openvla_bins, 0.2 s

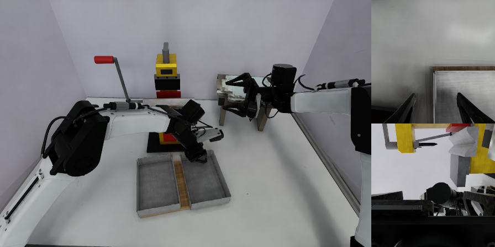R 144 -94 636, -100 3 1, 3 76 65, 95. L 63 119 708, 51 59 63, 20 63 -75, 60. Camera 589, 1 -75 -66

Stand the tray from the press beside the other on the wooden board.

128 128 128 128 128 128 254 132 118 116 132 133 125 161
